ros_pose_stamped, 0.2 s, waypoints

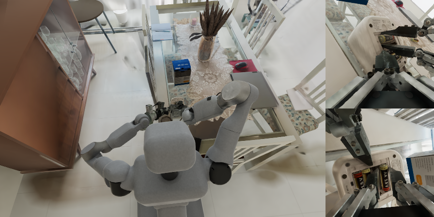R 551 -118 61, 75 15 -64, 66 -8 75, 20. L 531 -95 54, 53 -76 -36, -60 -64 47, 0. Camera -155 23 1143, 53 -3 -85, -9 -100 -3
right_pose: {position: {x: 0.5509, y: -0.1176, z: 0.0613}, orientation: {x: 0.643, y: 0.639, z: 0.353, w: 0.232}}
right_gripper: {position: 0.0204}
left_pose: {position: {x: 0.5306, y: -0.0952, z: 0.0542}, orientation: {x: 0.806, y: -0.176, z: 0.415, w: 0.384}}
left_gripper: {position: 0.0000}

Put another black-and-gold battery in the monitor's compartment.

right_pose: {position: {x: 0.5509, y: -0.1181, z: 0.0614}, orientation: {x: 0.643, y: 0.639, z: 0.352, w: 0.233}}
right_gripper: {position: 0.0287}
left_pose: {position: {x: 0.5310, y: -0.0916, z: 0.0475}, orientation: {x: 0.811, y: -0.175, z: 0.412, w: 0.378}}
